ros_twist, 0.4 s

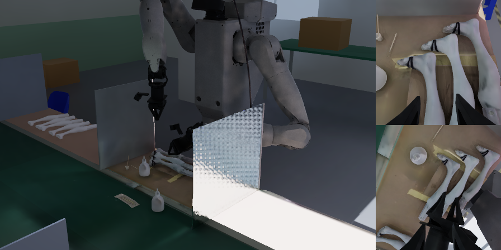R 423 -63 269, -3 -6 -100, -87 -49 5, 29. L 358 -34 83, 4 -75 -66, -100 1 -7, 39. Camera 1650 1199 868, -71 -62 -34, -66 75 0

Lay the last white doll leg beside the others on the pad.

finished: true
